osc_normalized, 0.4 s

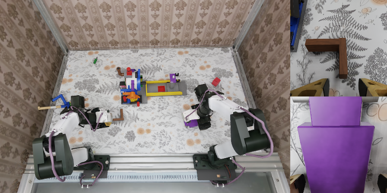R 216 -258 18, 1 1 -100, 98 20 1, 76. L 207 218 59, 24 -67 -70, -97 -10 -24, 32. Camera -158 1 948, 49 3 -87, 0 -100 -3

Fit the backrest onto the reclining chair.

[0.002, -0.001, 0.000, 0.000, 0.000, 0.000, -0.66, 0.000, 0.000, 0.000, 0.000, 0.000, 0.000, 0.30]
